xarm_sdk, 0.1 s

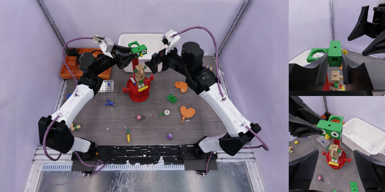R 333 -43 428, 70 70 -15, 71 -71 -1, 86. L 362 52 432, 45 -85 28, -88 -47 -2, 30. Camera -171 7 968, 49 -1 -87, -1 -100 0
right.set_servo_cartesian([333.0, -42.7, 428.0, -176.2, -81.6, 41.3])
right.set_gripper_position(849)
left.set_servo_cartesian([361.5, 52.5, 432.1, -3.3, -73.7, 121.2])
left.set_gripper_position(295)

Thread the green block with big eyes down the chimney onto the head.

right.set_servo_cartesian([332.7, -42.8, 429.6, -177.8, -82.0, 42.7])
right.set_gripper_position(850)
left.set_servo_cartesian([363.9, 53.0, 427.6, -1.7, -74.6, 119.9])
left.set_gripper_position(142)
